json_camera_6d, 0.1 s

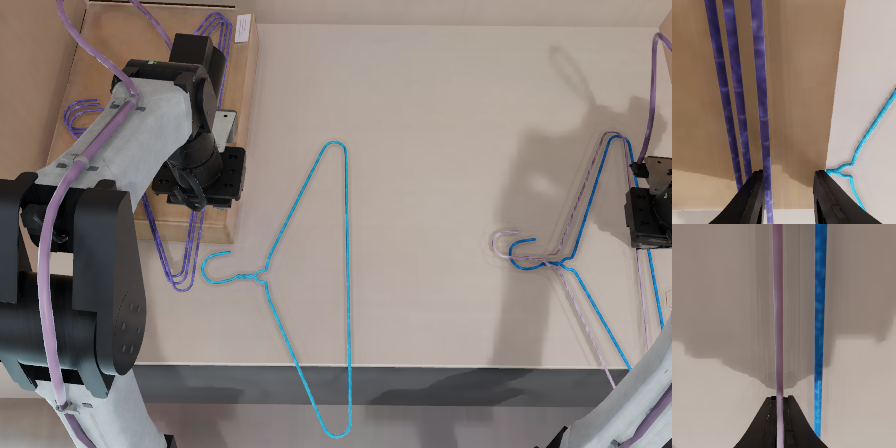R 420 24 869, -3 43 90, 100 9 -2, 3. L -161 -30 816, 0 38 92, 100 7 -2, 25. Camera 836, 0 -38 -93
{"right": {"position": [0.420, 0.024, 0.869], "rotation": [0.092, -0.899, 0.429, 0.995, 0.094, -0.016], "gripper": 0.003}, "left": {"position": [-0.161, -0.030, 0.816], "rotation": [0.073, -0.921, 0.383, 0.997, 0.069, -0.024], "gripper": 0.025}}

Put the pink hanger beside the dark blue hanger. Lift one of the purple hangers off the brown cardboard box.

{"right": {"position": [0.432, 0.014, 0.871], "rotation": [0.109, -0.915, 0.389, 0.994, 0.103, -0.036], "gripper": 0.000}, "left": {"position": [-0.162, -0.027, 0.816], "rotation": [0.074, -0.918, 0.390, 0.997, 0.070, -0.025], "gripper": 0.024}}
